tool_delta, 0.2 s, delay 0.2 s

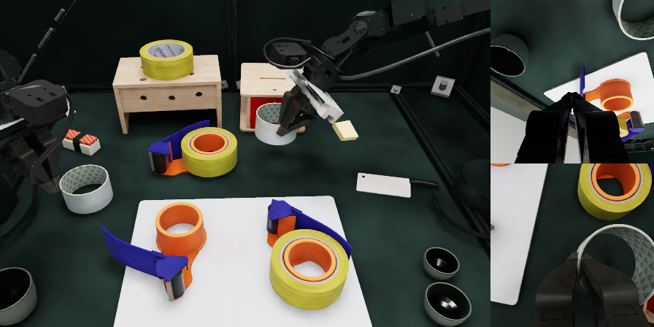R 75 407 601, -60 79 -17, -29 -2 96, 1. L -263 375 409, 36 89 -27, 52 5 85, 0. Camera 510, 1 63 77, 100 -2 0

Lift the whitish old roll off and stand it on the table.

R466501552501496503499 L499502492493501500500
